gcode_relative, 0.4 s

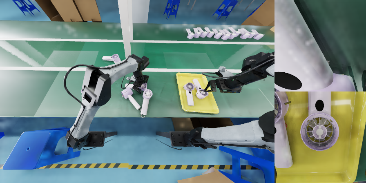R 273 -482 126, 9 -2 -100, -6 -100 1, 98. L 352 -40 15, -17 -29 -94, 87 -49 -1, 97. Camera 52 12 550, 44 -1 -90, 0 -100 2

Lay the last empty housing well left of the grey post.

T1 G91 G1 X-0.5 Y0.1 Z0.0 A0.0 B0.2 C0.0 S98.2
T2 G91 G1 X0.0 Y0.1 Z-0.4 A0.1 B-0.3 C0.1 S22.6
